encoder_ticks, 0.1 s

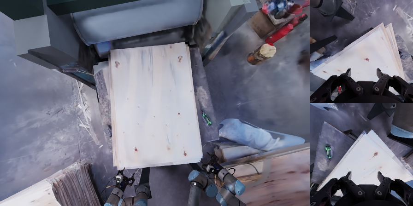R joints 41 -134 126 -85 -57 -80, 346 -301 313, 46 32 -83, -55 83 2, 88. L joints 85 -123 129 -122 -109 32, 361 346 301, 39 -36 -84, 65 76 -2, 88. Camera 778 36 1390, 10 -2 -99, -21 -98 0
2520,521,3480,1077,1400,1133,88,3019,649,3517,658,808,2409,88

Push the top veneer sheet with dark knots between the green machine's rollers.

2525,518,3503,1091,1410,1069,88,3039,672,3535,638,762,2495,88
